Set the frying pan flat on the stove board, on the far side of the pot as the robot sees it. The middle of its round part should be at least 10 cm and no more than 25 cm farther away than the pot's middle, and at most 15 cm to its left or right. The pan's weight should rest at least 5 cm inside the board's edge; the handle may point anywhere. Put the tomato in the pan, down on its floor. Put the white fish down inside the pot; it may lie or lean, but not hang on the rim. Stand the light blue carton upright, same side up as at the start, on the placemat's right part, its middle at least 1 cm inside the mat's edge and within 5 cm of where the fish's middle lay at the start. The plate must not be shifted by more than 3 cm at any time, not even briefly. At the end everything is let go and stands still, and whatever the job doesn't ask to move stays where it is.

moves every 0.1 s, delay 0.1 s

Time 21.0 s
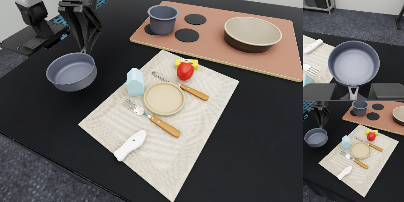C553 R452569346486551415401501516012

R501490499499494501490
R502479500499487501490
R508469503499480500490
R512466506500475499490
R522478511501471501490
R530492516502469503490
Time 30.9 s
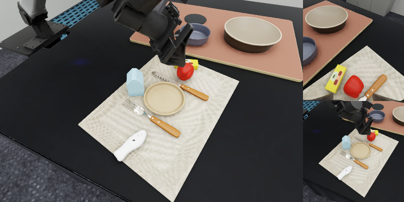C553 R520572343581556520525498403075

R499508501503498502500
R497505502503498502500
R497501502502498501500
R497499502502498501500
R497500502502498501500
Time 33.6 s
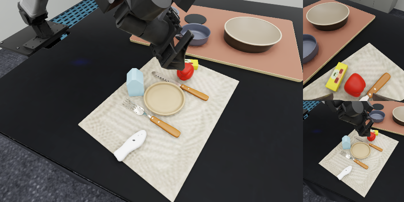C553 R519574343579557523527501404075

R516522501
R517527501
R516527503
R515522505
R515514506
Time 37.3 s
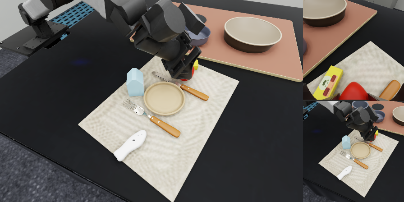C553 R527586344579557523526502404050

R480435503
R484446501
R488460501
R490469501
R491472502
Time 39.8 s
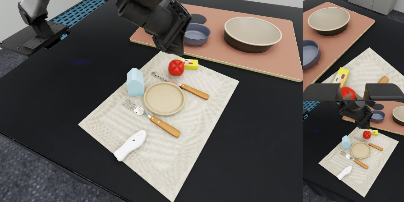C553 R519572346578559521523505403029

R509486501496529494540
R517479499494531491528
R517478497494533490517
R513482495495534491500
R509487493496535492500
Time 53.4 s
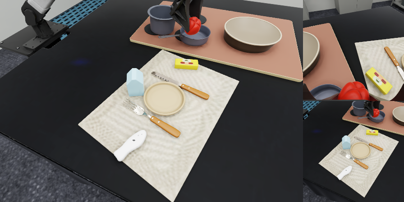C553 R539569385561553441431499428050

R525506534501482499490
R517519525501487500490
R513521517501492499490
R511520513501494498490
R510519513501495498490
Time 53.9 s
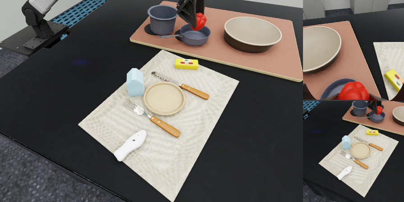C553 R544573391567553448439500421050

R508521512501495499490
R507521512501495499490
R506520511501495499490
R507518511501495499490
R507516511501495499490
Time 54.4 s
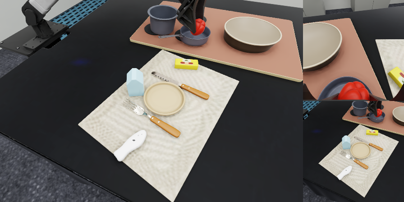C553 R545579392567553448439499421050

R507515511501495498490
R506515511501495499490
R505513511501495499490
R505508510501495499490
R505506510501495499490
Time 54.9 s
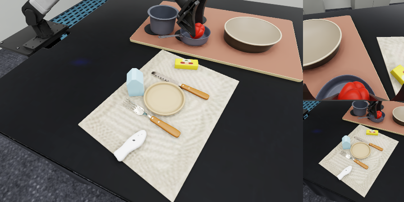C553 R545582392567553448439500421050

R505505511501495499490
R504505511501495499490
R504506510501495499490
R503505509500495500490
R503500507500497499490
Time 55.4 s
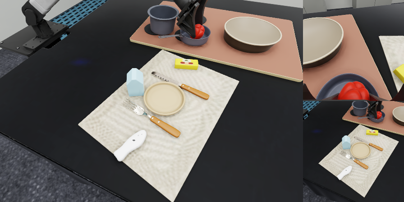C553 R545585394568554451442500419050

R503496504
R502496501
R500498499
R499497498
R499497498
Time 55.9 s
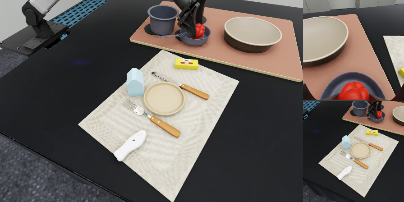C553 R547584395570553452443501418050

R499498498
R499497498
R499498498
R499498498
R499498498
R499498498
R499497498
R500497498
R500496499
R500496499
R500496499
R500496499
R500497500500500500516
R500496500500500500516
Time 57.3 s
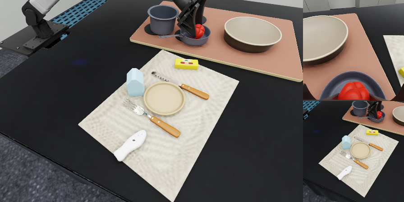C553 R546585395570553452443501418051

R500496500500500500516
R500496500
R500497500
R500496500
R500497500
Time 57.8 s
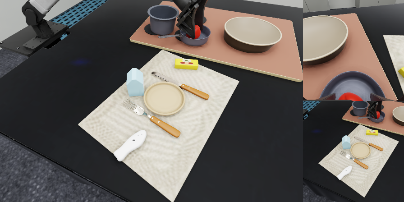C553 R546585395570553452443501418066

R500497500
R499487501
R498477502
R495460502
R492446502
R487445493500499499500
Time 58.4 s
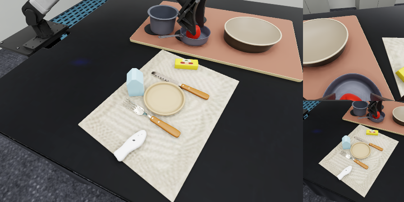C553 R546578395569554452443500418066

R484447484499498498500
R481466471499496499500
R480490461499494500500
R483510452499494501500
R488518451499493500508
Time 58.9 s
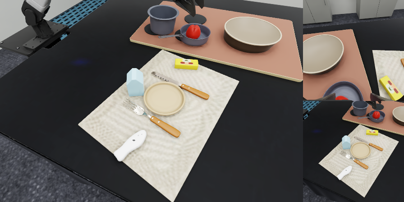C553 R538563385571552453445500416066

R492513457499491498508
R494503463499489495505
R496492465498488492500
R497486464498488490500
R496487462497489490500
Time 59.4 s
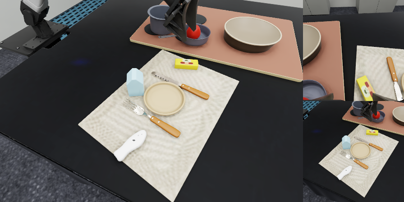C553 R531570367573554458450498413074

R493491462497489492500
R490496462497489493500
R489499464498489494500
R487500465498489494500
R486498465498489494500
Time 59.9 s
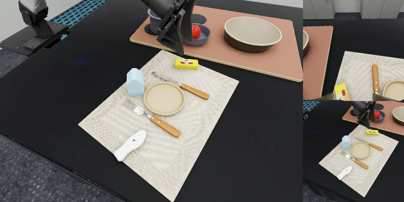C553 R525570349578551463457500410074

R485497466497488494500
R484496466497488494500
R482496467497488494500
R481497468497489494500
R479499469497489494500
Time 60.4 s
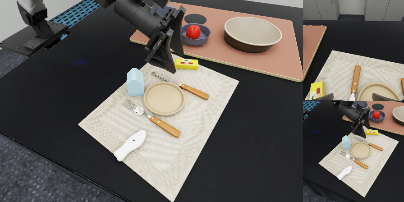C553 R517571333582548469465501406074

R479500470497488495500
R478502471497488495500
R477503471497488495500
R476505471498489495500
R476509471498489496500
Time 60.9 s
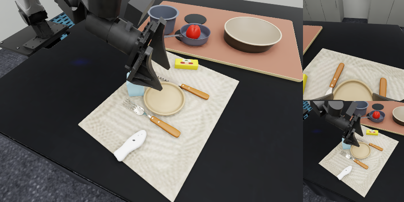C553 R506570319586544475472500404074

R475511472498489496500
R475514472498488497500
R476517471499488497500
R475521471500488498500
R473529473502489500500
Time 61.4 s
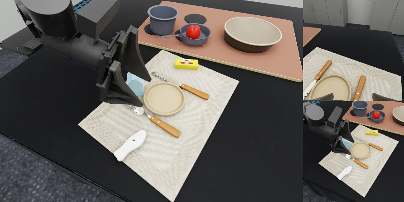C553 R495566304591537480481496402074

R471535476504489502500
R472538478505489502500
R474537482505489502500
R478537486505490502500
R482536490506491501500
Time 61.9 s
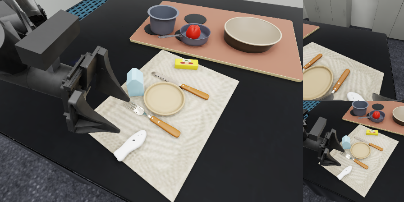C553 R484568291593535487488494401074

R487534495506492501500
R491536498506493501500
R494537499506494502500
R496538499506495502500
R497538499506496502500
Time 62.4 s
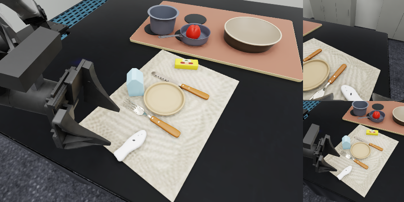C553 R481571288593535492494494400074

R496538499506496501500
R495537497506497501500
R494536496505497501500
R494533498505498501500
R495530500505498501500
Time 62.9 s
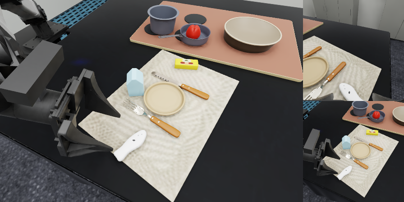C553 R481574286594535495496495400074

R496529502505498501500
R497529502505498501500
R497529502505498501500
R497529502505498502500
R496527501505499502500
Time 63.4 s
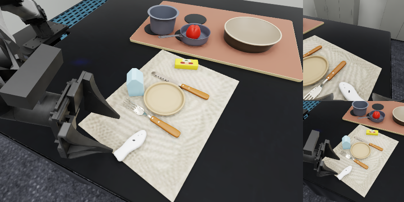C553 R481577287594535497498496400074

R496518501504500501500
R498505500
R500496500
R501496500
R502496500
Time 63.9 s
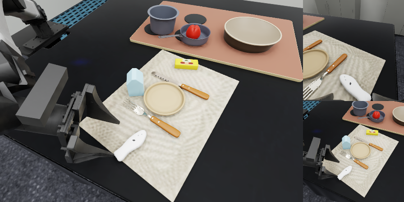C553 R479582287593536498498500400074

R501496500
R501496500
R501496500
R501496500
R501496500
R501496500
R501495500
R501494500
R501494500
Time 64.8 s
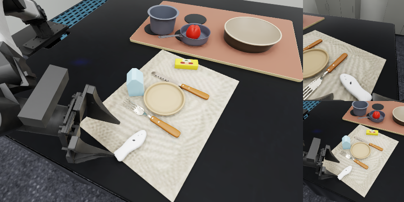C553 R479583287593536498498501400074

R501494500
R501493499
R501493500
R501494500
R509498499
R518503498
R522509496
R526515496
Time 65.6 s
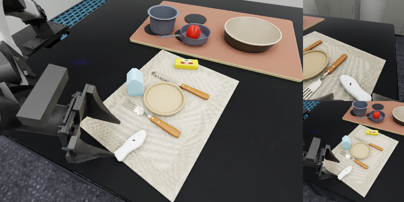C553 R481579286594534498498499400074

R523531498
R517547499504502504500
R510552498506503506500
R505548496505503505500
R503541495504503504500
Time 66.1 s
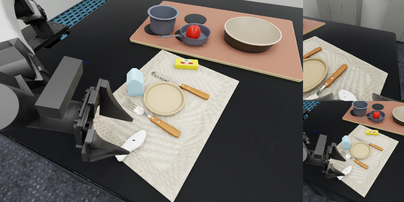C553 R488581286595532498500497400074

R502538497503502504500
R503539497503502504500
R503541497503502504500
R503541497502502504500
R503538498502502504500
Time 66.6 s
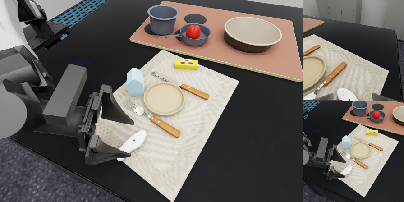C553 R488583286594533499499498400074

R503535498502502503500
R503534498502502503500
R502535499503502504500
R502536500503502504500
R501534501504502504500
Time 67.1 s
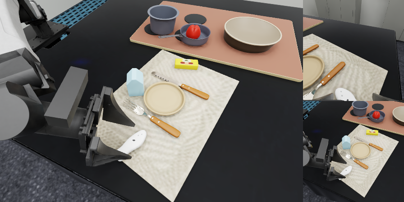C553 R489585285594533498498497400074

R501526501503501503500
R500513500
hold
hold
hold
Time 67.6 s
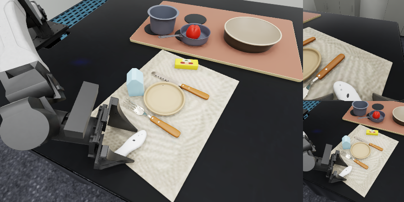C553 R489592286593535497498499400074

hold
hold
R499501501
R498502501
R498502502
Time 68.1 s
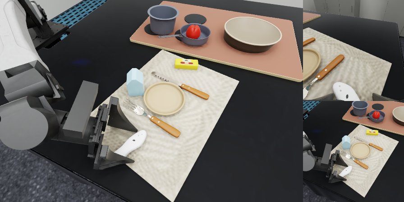C553 R489591285594535497498498400074

R499502502
R499502501
R499501501
hold
hold
